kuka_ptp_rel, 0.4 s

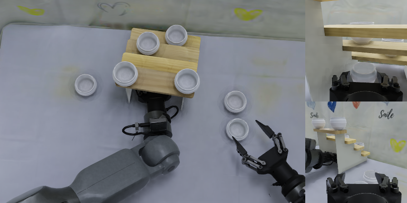R joints 85 -63 -128 92 24 12 -52, 389 -303 97, 77 58 -26, 60 -80 0, 76. L joints 38 -91 35 -55 -35 -12 -61, 583 -47 26, 95 15 -27, 15 -99 0, 66. Camera 118 -74 1355, 26 1 -97, 5 -100 0

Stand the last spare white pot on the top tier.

R: GRIP(76.4)
L: PTP_REL {A1 -1.28, A2 0.13, A3 2.29, A4 0.30, A5 -2.46, A6 -0.60, A7 -1.20}
L: GRIP(44.4)
